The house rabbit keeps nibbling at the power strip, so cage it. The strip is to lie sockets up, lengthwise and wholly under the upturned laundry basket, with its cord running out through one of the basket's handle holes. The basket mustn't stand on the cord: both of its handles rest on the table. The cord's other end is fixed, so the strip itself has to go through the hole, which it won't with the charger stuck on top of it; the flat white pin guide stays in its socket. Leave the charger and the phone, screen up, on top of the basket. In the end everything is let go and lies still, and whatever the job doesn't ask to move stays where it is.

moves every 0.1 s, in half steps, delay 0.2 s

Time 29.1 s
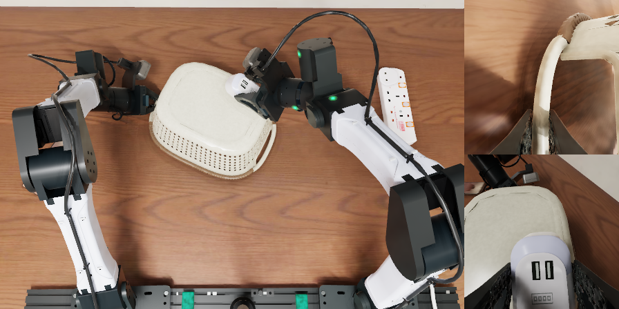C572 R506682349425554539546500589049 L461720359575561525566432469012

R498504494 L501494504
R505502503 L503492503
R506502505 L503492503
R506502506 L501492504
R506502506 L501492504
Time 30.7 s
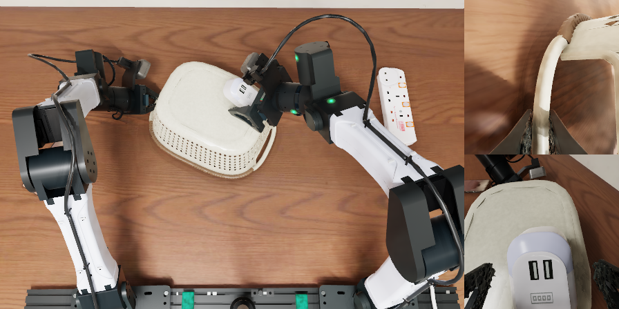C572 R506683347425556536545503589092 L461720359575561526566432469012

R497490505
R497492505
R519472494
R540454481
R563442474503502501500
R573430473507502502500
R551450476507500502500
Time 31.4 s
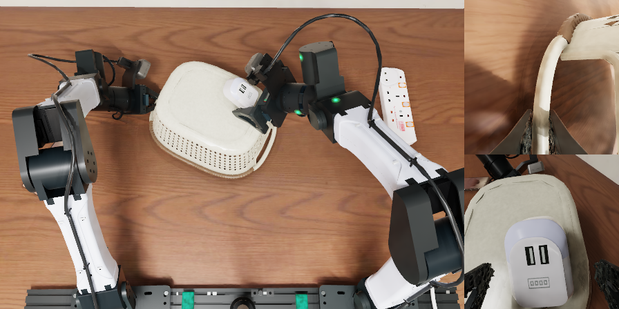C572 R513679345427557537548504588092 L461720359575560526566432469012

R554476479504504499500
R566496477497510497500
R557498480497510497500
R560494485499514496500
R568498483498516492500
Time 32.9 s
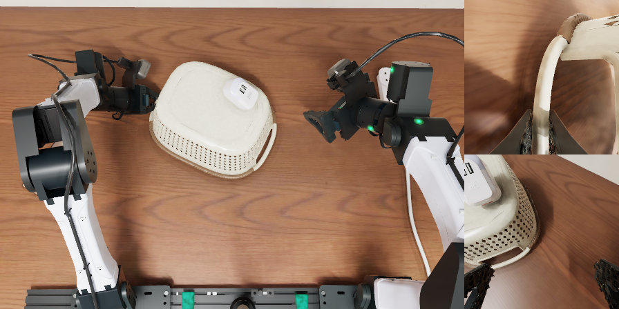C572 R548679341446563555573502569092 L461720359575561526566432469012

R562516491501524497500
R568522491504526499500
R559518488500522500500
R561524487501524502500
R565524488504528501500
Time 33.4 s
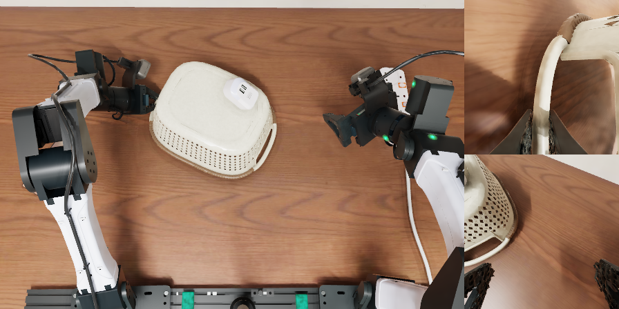C572 R562684340456563564583500556092 L461720359575561526566432469012

R554522485501524502500
R558526486501526502500
R568526489505528503500
R557524486501524502500
R558528484499524503500
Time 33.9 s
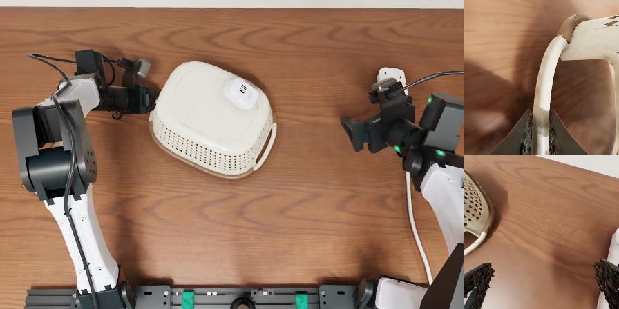C572 R574689339467560573590498543092 L461719359575560526566432469012

R565530488503528503500
R557530486499524504500
R558542484495526506500
R565544486497528505500
R554540485497524505500
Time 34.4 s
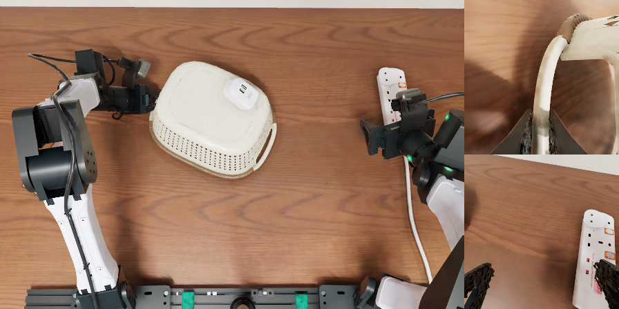C572 R587693338479556580596498527092 L461719359575560526566432469012

R553542481495524506500
R552536486497524505500
R556538485497524505500
R537532484495518506500
R531528486497516503500
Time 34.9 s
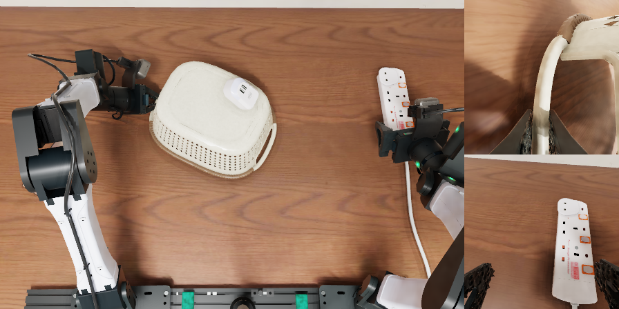C572 R597698337489555583599499513092 L461719359575560526566432469012

R528524489499514503500
R530526489497514503500
R527528485495514504500
R523522486497512503500
R523522486497512503500
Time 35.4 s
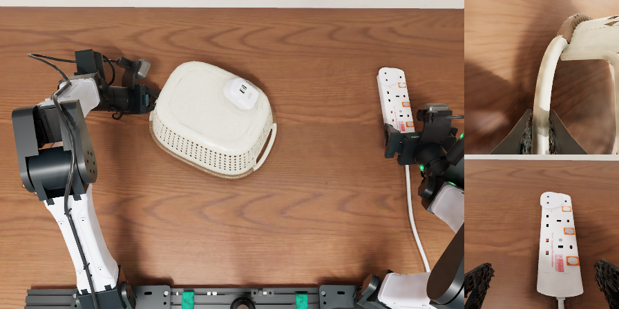C572 R602701336495554584600499506092 L461719359575560526566432469012

R522522489497510503500
R522522489497510503500
R517518488497510503500
R511516488497508503500
R507514489497506503500
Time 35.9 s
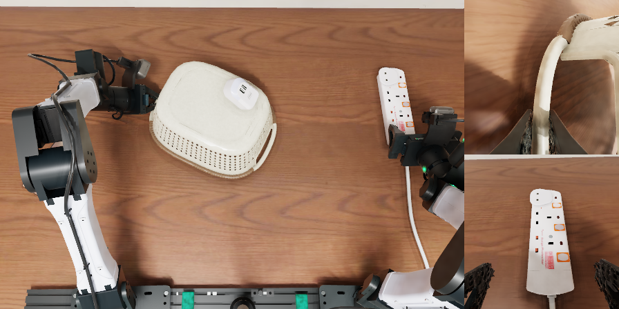C572 R606703336499553584600500501092 L461719359575560526566432469012

R507512489497504503500
R507512489496504501500
R505512490
R502510493
R503506495
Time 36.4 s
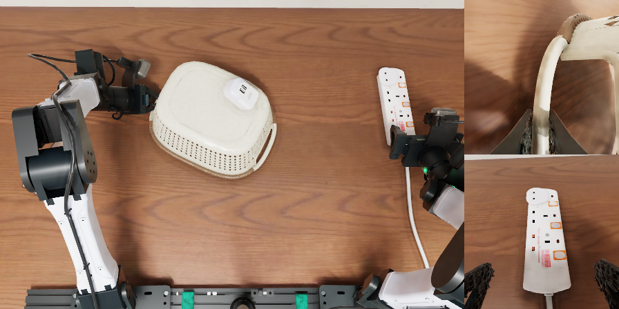C572 R606703335500554584600500500092 L461719359575560526566432469012

R503502497
hold
hold
hold
hold
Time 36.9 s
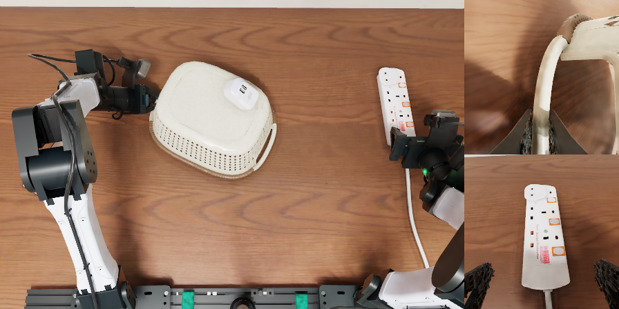C572 R607704335501554584600500499092 L461719359575560526566432469012

R502524506
R503544510
R501556510
R497538505
R497526505
R495520506
R495526504
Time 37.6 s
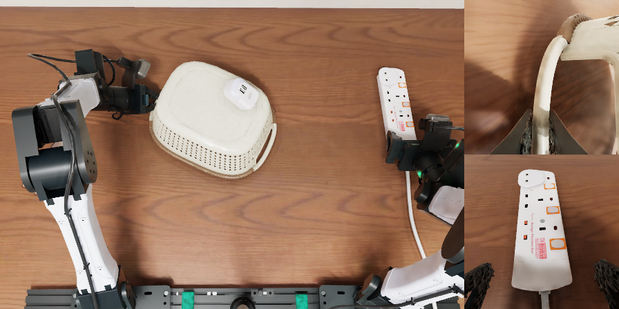C572 R608712336501555583600501498092 L461719359575560526566432469012

R492524502
R493518504
R495516504
R495516504
R493518504
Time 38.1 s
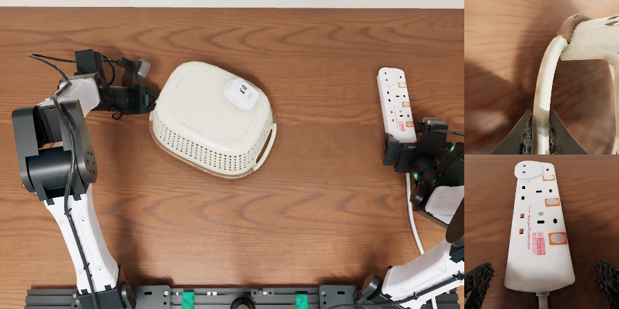C572 R608717336501555583600501498092 L461719359575560526566432469012

R493512504
R493506504
R495500506
R495498506
R495498506
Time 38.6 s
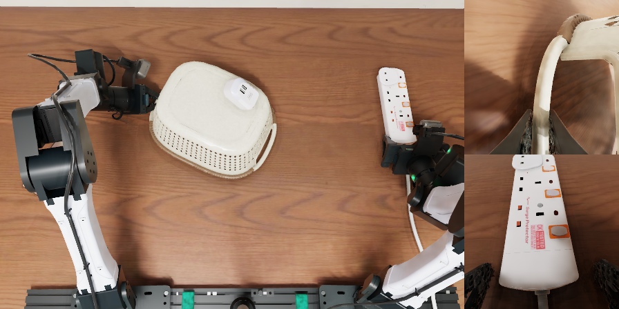C572 R608719335501556583600501498092 L461719359575560526566432469012

R495496506
R497498505
R497498503
R497498503
R497498503
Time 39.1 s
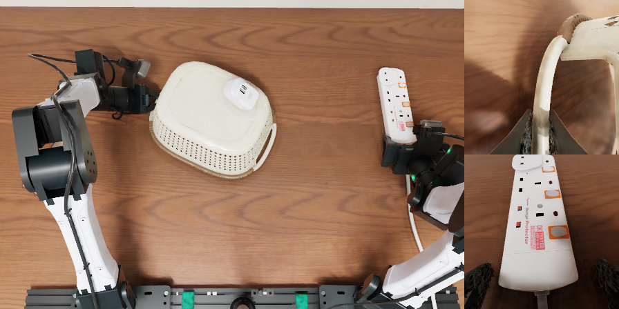C572 R608719336501555583600501498092 L461719359575560526566432469012

hold
hold
hold
hold
R501498502500500500460
R501498502500500500460
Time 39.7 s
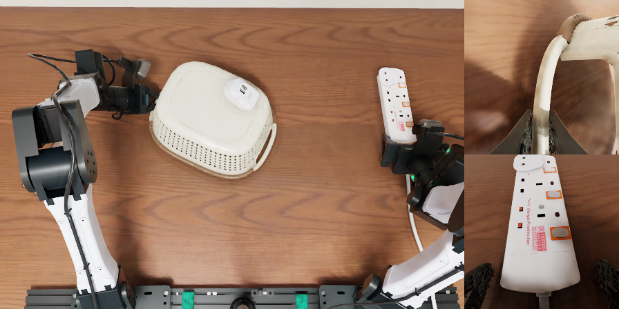C572 R608719336501555583600501498092 L461719359575560526566432469012

R501498502500500500460
R503498501500502500460
R503498501500502500460
R503498501500502500460
hold
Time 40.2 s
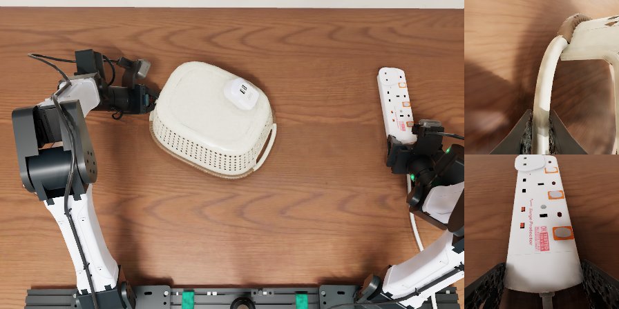C572 R607719336501555584600501499064 L461719359575560526566432469012

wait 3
R497492497
R492486494503500501490
R487480492
R483476486504500501490
R477474480506492500490
R469474476508482500490
R462474472510470499490
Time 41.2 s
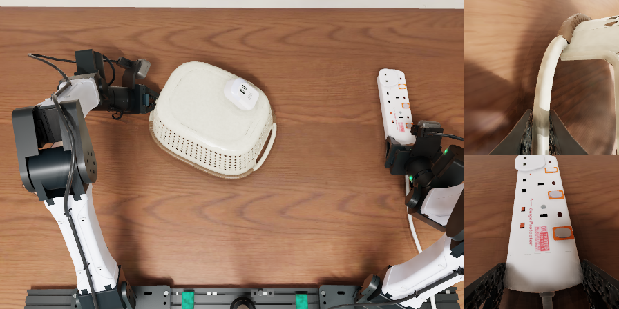C572 R606719334502556583600502497064 L461719359575560526566432469012

R452474467510458499490
R449474464512452498490
R442474464514446498490
R439474465516444499490
R436472463518442498490
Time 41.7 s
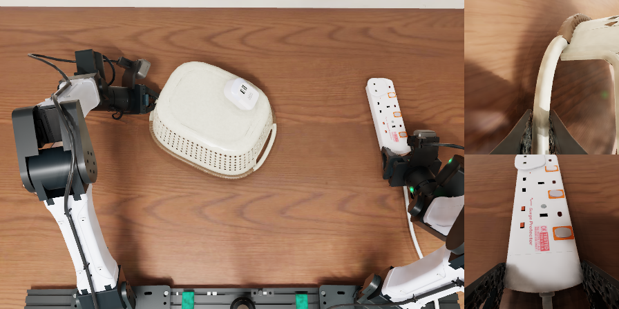C572 R601719327489558581599504511064 L461719359575560526566432469012

R436472463518442498490
R438470463520442498490
R442470468523444499490
R444468469525444499490
R447470471525446500490
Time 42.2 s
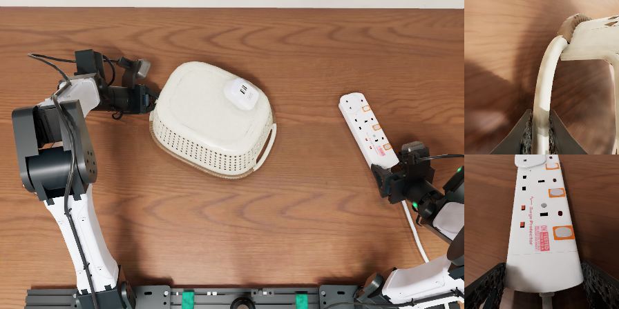C572 R592719318466558574592506538064 L461719359575560526566432469012

R448468474527448500490
R451470478527450500490
R454472481529450499490
R458474486531452499490
R458474488532452501490
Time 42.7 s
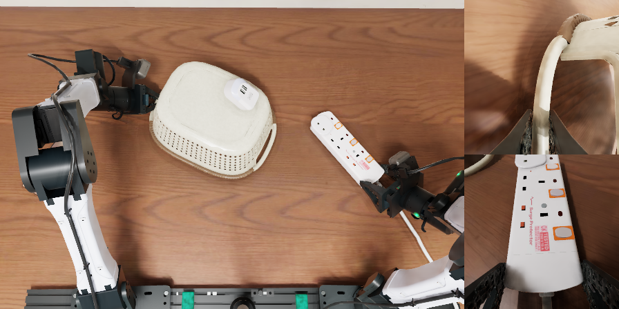C572 R582719310444557560578511562064 L461719359575560526566432469012

R472474498530466501490
R473476502532470502490
R471474503527472506490
R470474503523472507490
R478476509525482507490
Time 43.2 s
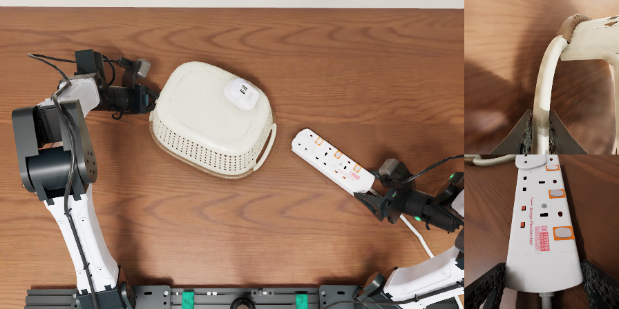C572 R576719305431556546560508579064 L461719359575560526566432469012

R483476512525486507490
R482474510522486510490
R478474509518484511490
R478476509520486510490
R480476510520486510490
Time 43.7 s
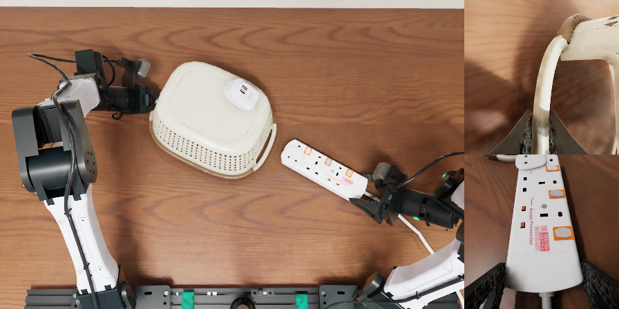C572 R573719303427556539550506586064 L461719359575560526566432469012

R485476511518492511490
R488476516518496511490
R493476517518500511490
R493476517517502514490
R493474519517502514490
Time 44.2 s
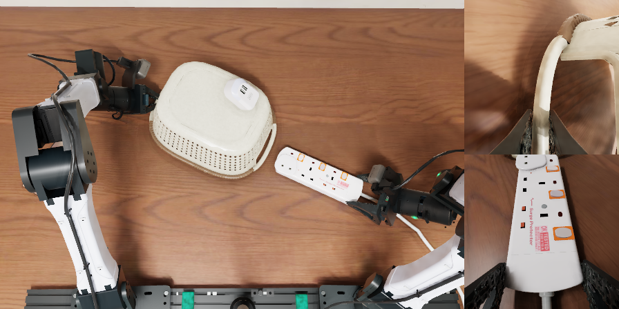C572 R571719302425556535545504589064 L461719359575560526566432469012

R493474519515504514490
R493474519514504512490
R493474519512506513490
R495476516512506513490
R496480514509504510490
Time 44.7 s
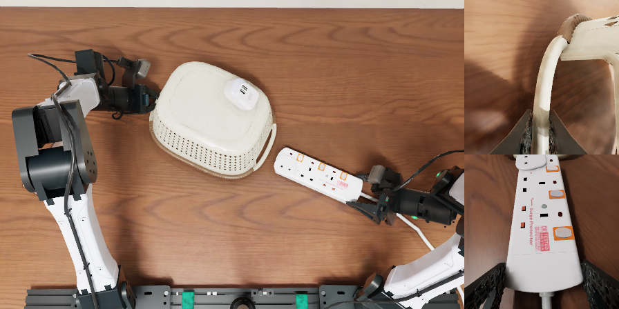C572 R571718303424553536544502590064 L461719359575560526566432469012

R497486511507504508490
R500492506504502505490
R501496502
hold
hold
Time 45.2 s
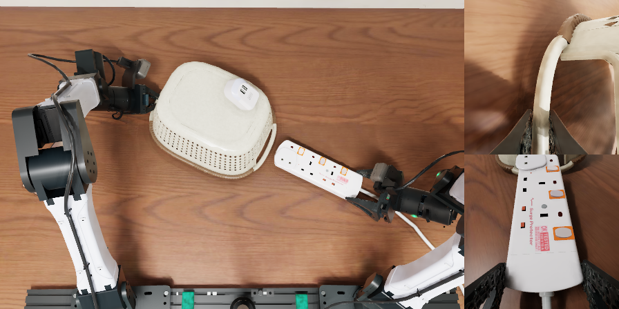C572 R570716304422549539545501589064 L461719359575560526566432469012

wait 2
R502502508501498496490 L508500498
R506504513503498491490 L517500493
R506504513501498489490 L521502487
R504504507499498490490 L525500486
R503502503496500489490 L531500486
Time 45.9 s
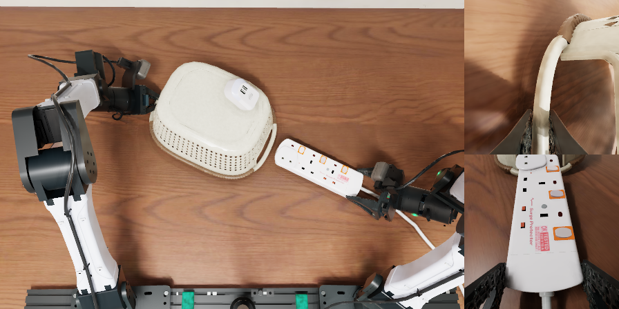C572 R571716306422549540545499589064 L461719359575560527566431469012

R505502503496500487490 L531502484
R503500503495500485490 L529502485
R502500499495500485490 L529502485
R501502497495500485490 L529502485
R500502494494500487490 L529502485
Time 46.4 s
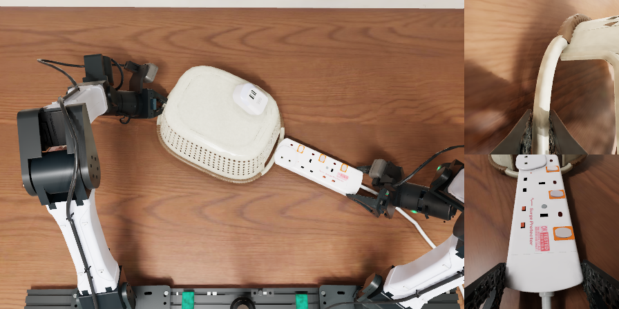C572 R571716307425553539544498590064 L467719356576560527565432468012

R498504492493500490490 L529502485
R498504492495500491490 L527504487
R500504492496500493490 L534504483
R500504492498500492490 L541502479
R500504492498500494490 L556504470
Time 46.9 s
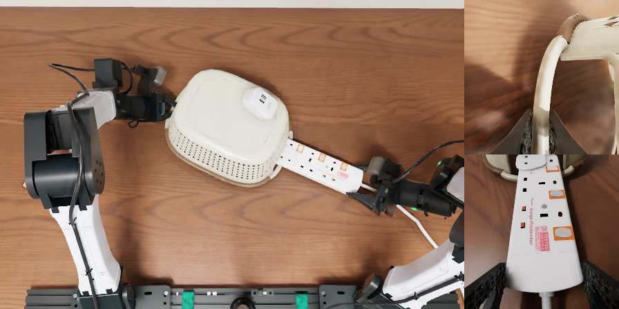C572 R571716307426556538544498590064 L473719353575560527566432468012

R498506492 L563504468
R500506494 L572506463
R501506496 L578510461494500502490
R501504496496500495490 L583512465493502504490
R501504496496500495490 L583514472495506504490
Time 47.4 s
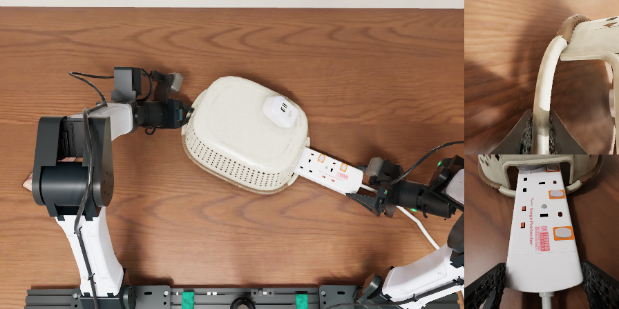C572 R571716306427557538545497589064 L486718348576559526564431468012

R501502497496500495490 L558512484497504505490
L548514487500502506490
R500502500497500497490 L543514489500502506490
R500500500 L548514487500504506490
R500500500496500495490 L544514488500504506490
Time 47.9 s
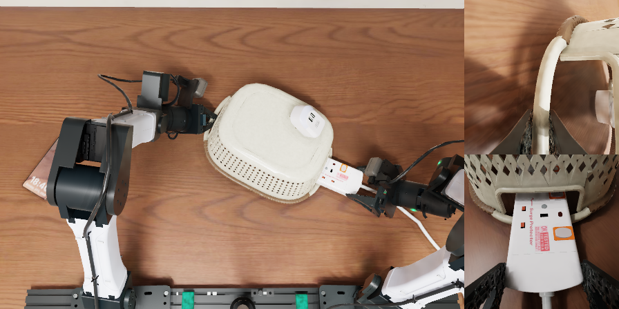C572 R570716306428559537545498589064 L497717345578559523563430467012

L539514490502504506490
L533514492502502506490
L529514493502502506490
L527516492502502506490
L527516492502502506490
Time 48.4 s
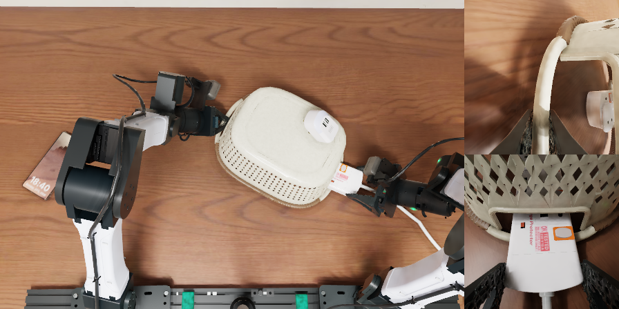C572 R571716306430561536545499589064 L503717343578559521562429466012

L529516491502500506490
L524516490502500506490
L516518491502500506490
L508518493500500506490
L502518499502498508490
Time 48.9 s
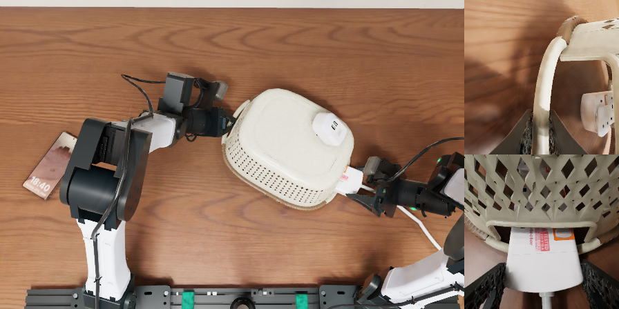C572 R571716306430562536545499589064 L507717342578559520562429465012

L498516501502498508490
L498516501502498508490
L498516501502498508490
L496516501502498506490
L494516502502498506490
L494516502502498506490
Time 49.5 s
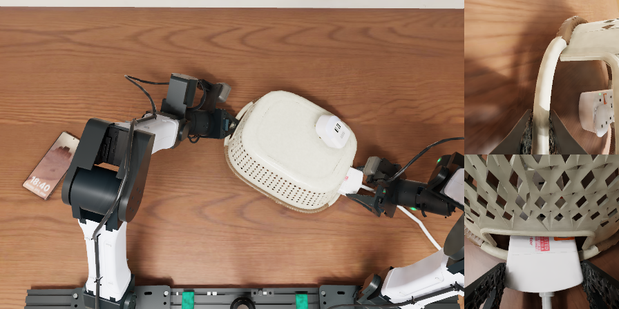C572 R571716306430562536545499589064 L508717342578559519562429465012

L494514502502498506490
L494514502502498506490
L496514501
L496512501
L496512501
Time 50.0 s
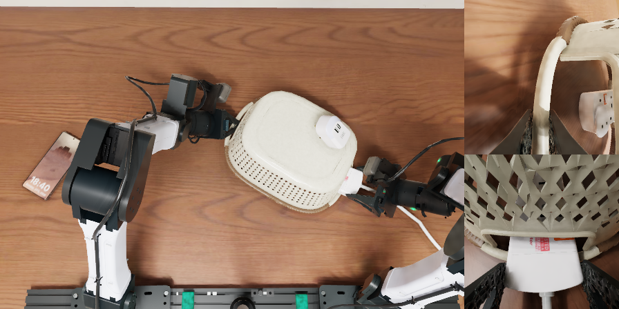C572 R571716306430562536545499589064 L508717341578559520562429465012

L496510501
L496510501
L496508501
L496508501
L496508501
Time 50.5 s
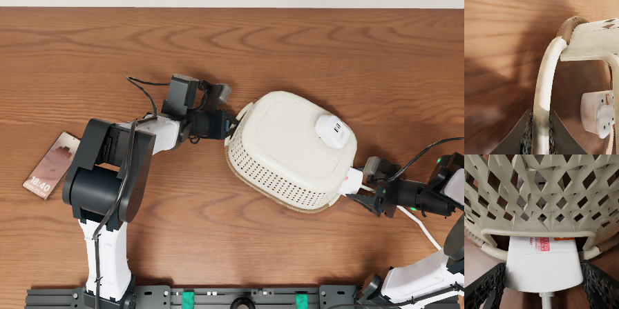C572 R571716306430562536545499589064 L508718342578560520563430465012

L496506501
L496504501
hold
hold
hold
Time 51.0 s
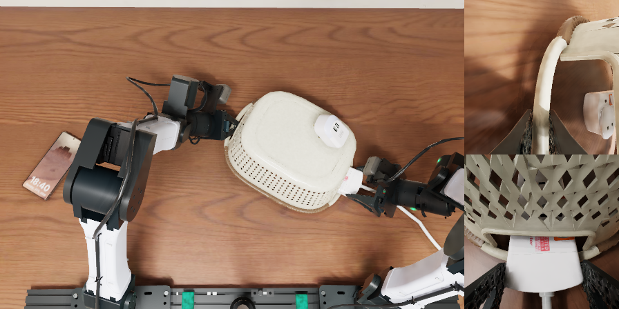C572 R571716306430562536545499589064 L507719342577560520563431465012

hold
R500498500500500500516
R500498500500500500516
R500500500502500499514
R505508496498498494500
